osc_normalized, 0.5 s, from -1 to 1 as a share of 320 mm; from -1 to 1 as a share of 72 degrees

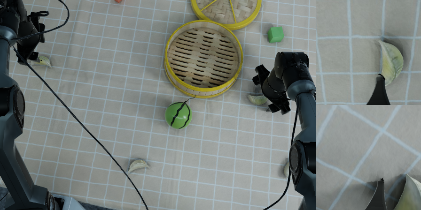R 412 -229 14, -4 -1 -100, -81 -58 4, 60. L 417 427 65, 4 1 -100, 100 4 4, 54. Camera 17 5 1017, 30 6 -95, 19 -98 0

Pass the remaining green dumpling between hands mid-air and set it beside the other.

[-0.001, -0.001, 0.002, 0.000, 0.000, -0.002, 1.00, 0.000, 0.000, 0.002, 0.001, -0.002, 0.000, -0.09]
